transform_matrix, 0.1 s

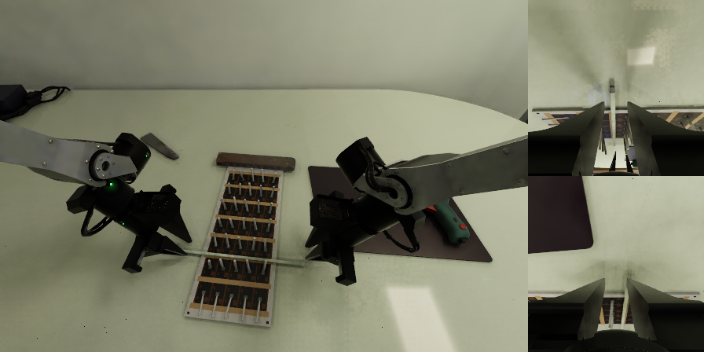R 262 -89 31, 5 49 -87, -100 10 0, 24. L 276 152 23, -4 -50 -86, 99 -11 1, 26. Camera 30 1 476, 69 -1 -72, 0 -100 1
right matrix: -0.087 -0.995 0.048 0.262 -0.866 0.100 0.489 -0.089 -0.492 0.001 -0.871 0.031; gripper: 0.024
left matrix: 0.102 0.994 -0.042 0.276 0.858 -0.110 -0.502 0.152 -0.503 0.015 -0.864 0.023; gripper: 0.026

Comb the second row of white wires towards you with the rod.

right matrix: -0.095 -0.994 0.060 0.284 -0.862 0.112 0.494 -0.109 -0.497 -0.005 -0.868 0.034; gripper: 0.025
left matrix: 0.094 0.994 -0.050 0.272 0.859 -0.106 -0.500 0.145 -0.503 0.004 -0.864 0.016; gripper: 0.025
